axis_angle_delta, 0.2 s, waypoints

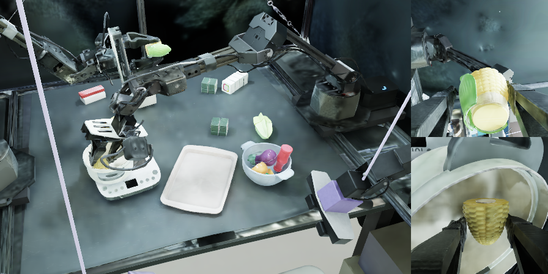R -60 209 65, 1 48 -88, -28 84 46, 32. L 112 17 246, 6 -99 10, -1 10 99, 40. Camera -857 203 744, 74 -24 -62, -31 -95 0

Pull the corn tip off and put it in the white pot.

right position: 0.1 0.0 0.0; rotation: 0.31 -0.57 0.76 0.2; gripper: 0.0
left position: 0.0 0.0 0.0; rotation: -0.49 -0.23 0.84 0.1; gripper: 0.0
